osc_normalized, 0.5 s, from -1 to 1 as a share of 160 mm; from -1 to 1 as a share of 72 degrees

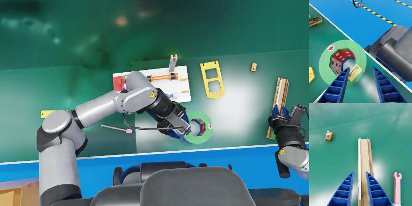R 281 -523 62, 73 -25 -63, -32 -95 0, 26. L 210 -89 150, -50 -51 -70, -71 70 -1, 50. Camera 184 21 1071, 15 -1 -99, -6 -100 0

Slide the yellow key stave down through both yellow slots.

[0.000, 0.000, 0.000, 0.000, 0.000, 0.000, 0.48, 0.097, 0.417, 0.023, 0.108, -0.047, 0.074, -0.15]
